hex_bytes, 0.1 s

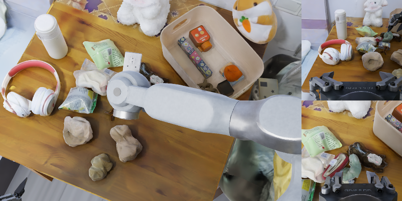R -48 1059 445, 2 90 44, 99 4 -13, 53. L -355 968 173, 24 58 78, 96 0 -29, 102. Camera 1156, 0 94 35, 100 0 0

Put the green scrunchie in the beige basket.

7FA8138367F57F97F486D800800800800800800000
